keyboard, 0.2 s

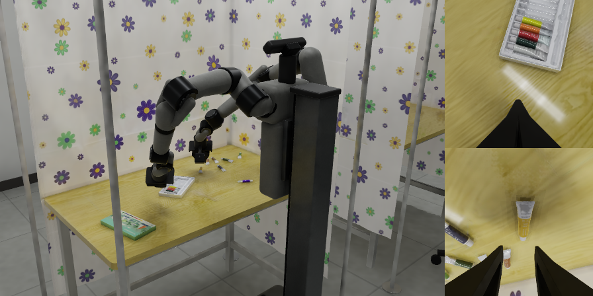R -94 767 1936, 2 94 35, -100 1 1, 30. L -229 739 1605, 0 77 64, 100 0 0, 0. Camera 823, 0 34 94, 100 0 0

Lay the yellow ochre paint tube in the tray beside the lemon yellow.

R> w1 x1
